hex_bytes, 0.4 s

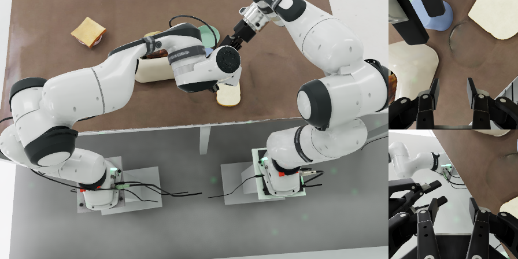R 78 933 536, -67 52 -53, 39 86 34, 50. L 17 948 473, -18 93 32, 48 37 -80, 42. Camera 1145, -1 96 27, 100 1 0

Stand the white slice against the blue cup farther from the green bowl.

7478C18026AB6FE74E6D79D897386E86E88796A84B
